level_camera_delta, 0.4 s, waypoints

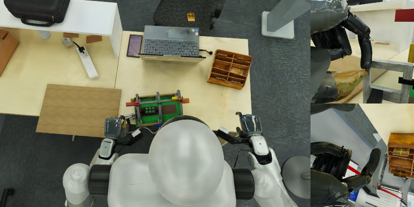R 395 1135 298, -4 91 42, -8 -42 90, 58, tips 24 99 131, 18 162 138, 2 107 74, -19 110 78, -39 109 74. L -158 1225 337, 26 79 56, 23 51 -83, 2, tips 56 -120 108, 53 -130 124, 28 -105 67, 7 -114 72, -12 -119 68. Camera 1323, 0 94 33, 100 0 0

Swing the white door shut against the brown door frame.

R500500500500500500502t500501500i500500500 L496500508500500500501
